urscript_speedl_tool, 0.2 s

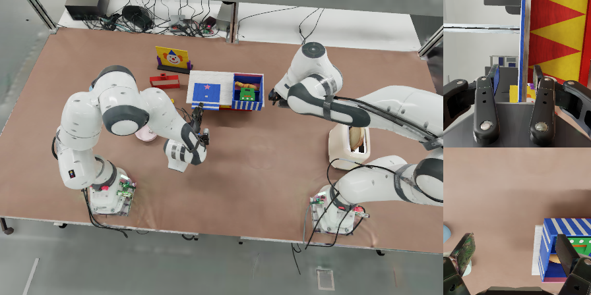R 283 902 604, 0 99 11, -100 -1 6, 85. L -83 1068 690, 31 -2 95, 3 100 1, 40. Camera 1190, 2 92 40, 100 -2 0

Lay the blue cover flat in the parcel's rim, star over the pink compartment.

speedl(in_tool([-0.003, 0.003, 0.006, 0.00, 0.01, 0.00]), a=5) # right
rq_move(0) # right
speedl(in_tool([0.000, 0.000, -0.002, 0.01, 0.01, 0.00]), a=5) # left
rq_move(135) # left
